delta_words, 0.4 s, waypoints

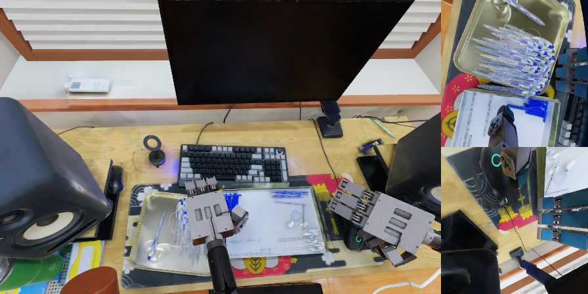R 416 637 136, 21 88 42, 53 26 -81, 41, tips -99 -61 139, -103 -117 138, -76 -133 134, -50 -148 131. L 33 681 134, 8 98 -20, -70 20 69, 122, tips -103 44 145, -143 183 139, -114 201 137, -87 222 133. Camera 722, 4 87 49, 100 -5 0

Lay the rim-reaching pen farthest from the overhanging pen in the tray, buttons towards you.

R right 0 tipaway 0 open 1t500500500i500500500r501501500 L left 10 up 22 away 10 tipaway 5 cw 9 tipleft 2 close 16t501503499i509487504m508486504r513476506
